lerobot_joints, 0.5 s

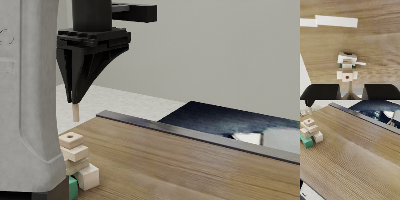R joints 25 106 94 -80 0 33, 264 149 149, -3 -1 -100, -14 -99 1, 6. Camera -187 -228 337, 83 46 -32, 48 -87 0
{"j1.pos": 24.8, "j2.pos": 106.3, "j3.pos": 94.5, "j4.pos": -79.8, "j5.pos": -0.1, "j6.pos": 33.0, "grip.pos": 8}

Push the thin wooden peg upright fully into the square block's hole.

{"j1.pos": 26.2, "j2.pos": 105.3, "j3.pos": 91.3, "j4.pos": -77.2, "j5.pos": -0.1, "j6.pos": 34.7, "grip.pos": 0}
